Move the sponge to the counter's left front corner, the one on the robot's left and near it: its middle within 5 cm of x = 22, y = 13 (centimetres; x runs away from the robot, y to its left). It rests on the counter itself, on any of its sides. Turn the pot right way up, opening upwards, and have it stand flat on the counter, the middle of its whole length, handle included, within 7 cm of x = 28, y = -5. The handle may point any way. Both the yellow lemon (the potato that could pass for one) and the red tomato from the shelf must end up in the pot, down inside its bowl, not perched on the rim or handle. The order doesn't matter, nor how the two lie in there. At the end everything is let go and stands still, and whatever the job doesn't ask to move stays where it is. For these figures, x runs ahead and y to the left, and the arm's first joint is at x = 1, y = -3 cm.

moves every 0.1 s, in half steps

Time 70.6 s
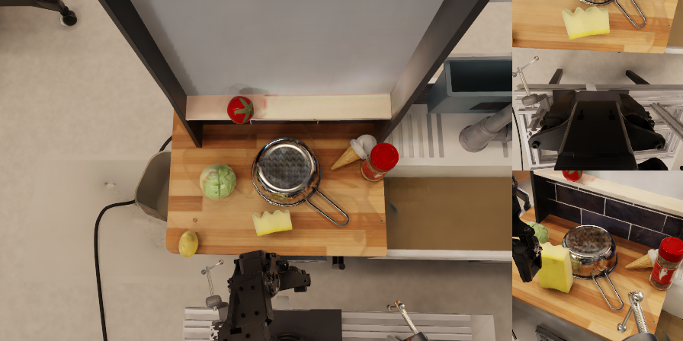C577 R494662244513599500401513496049

R501500513500484500500
R502496531503468499500
R501498538503464499500
R500496541504466500500
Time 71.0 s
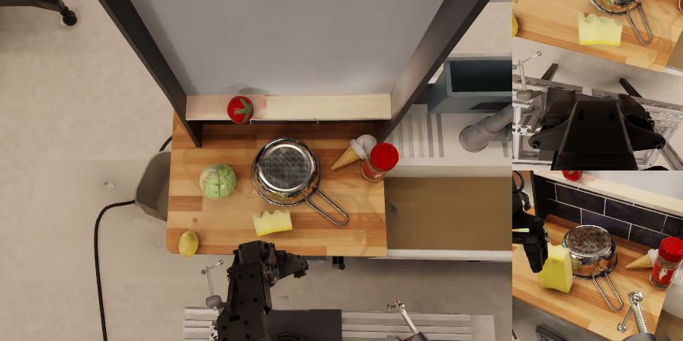C577 R493663248513599501405513473049

R499498539504466502500
R499498537504464500500
R500500535504466500500
R498502534504466500500
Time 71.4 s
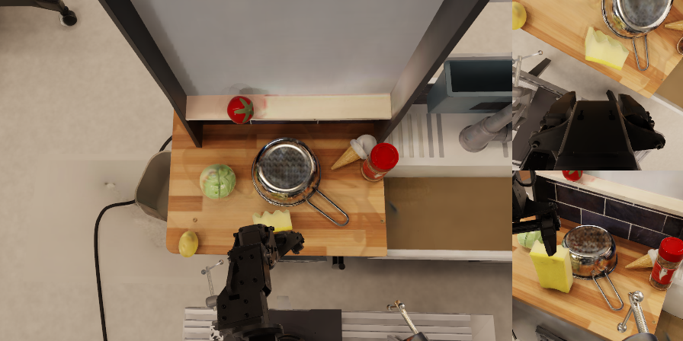C577 R493664254512599504416513447049

R497504532502464501500
R496504529504464502500
R495504526504466502500
R496504524504466502500
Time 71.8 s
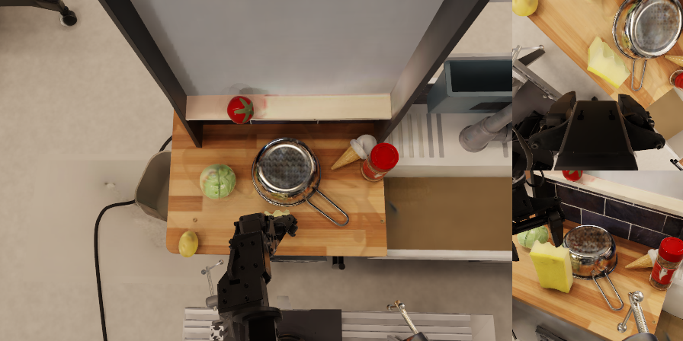C577 R492667258511599507434512425049

R497506523504466502500
R498504521504466502500
R498506521503466503500
R498506519504466502500
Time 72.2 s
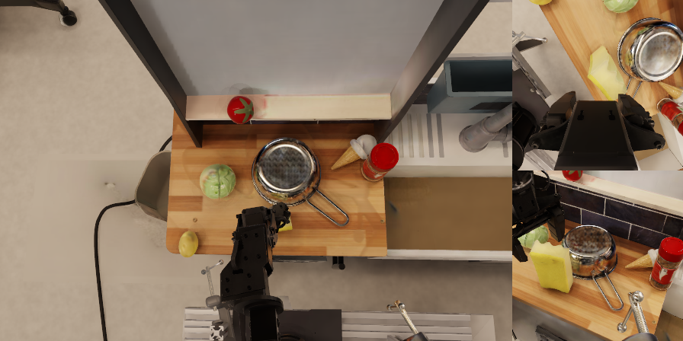C577 R491669261507599509458511410049

R497506516504466502500
R497506516504466502500
R498506514504466502500
R499506513502466501500
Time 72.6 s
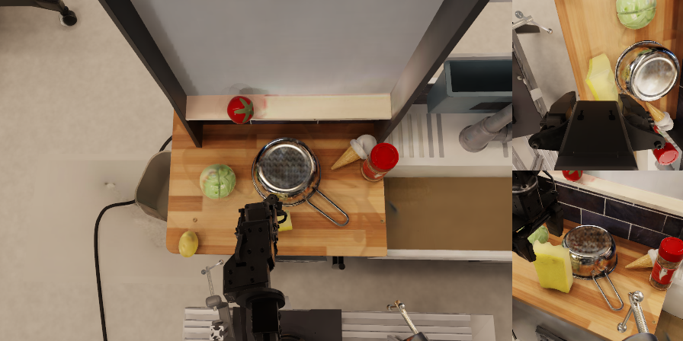C577 R491670263504599511485512402049

R501506509502466501500
R501508509501466503500
R501508507501468503500
R501508507502466501500
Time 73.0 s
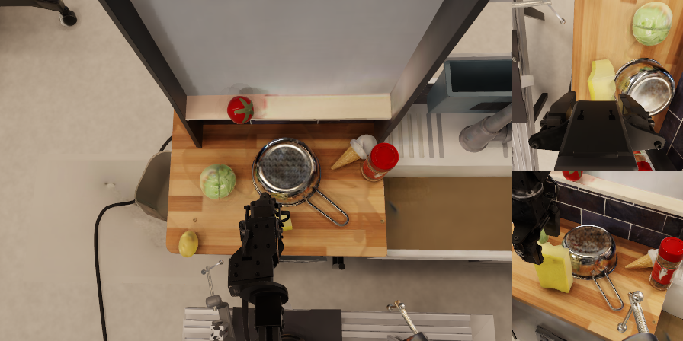C577 R490672264500599511513511401049

R499504506504482502500
R500500504
R500496504
R500496504
R502496505
